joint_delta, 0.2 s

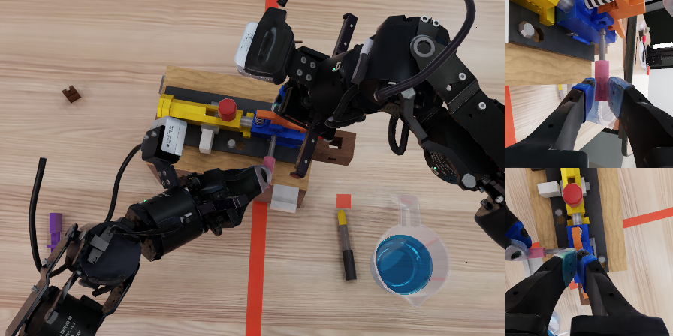R joints 61 29 -63 82 65 29 -69, 345 -17 218, 13 45 -88, 96 -27 0, 0. L joints 2 -23 25 100 -79 6 34, 281 0 169, 52 -74 -42, -8 -53 84, 11. Camera 128 1 819, 24 1 -97, 6 -100 0

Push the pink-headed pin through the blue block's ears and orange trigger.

R504500498494505501503500 L506520486497511496507489
